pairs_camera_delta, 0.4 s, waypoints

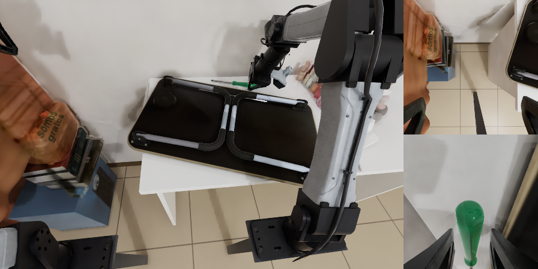R 192 -197 686, -19 29 94, -17 93 -32, 38. L -343 -131 262, -9 18 98, 99 -6 11, 98. Camera 460, 5 -58 -82

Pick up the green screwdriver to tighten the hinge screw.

R: position x=-3 y=+14 z=+10 rotation rx=+0.8 ry=+0.1 rz=+0.0 grip=-7
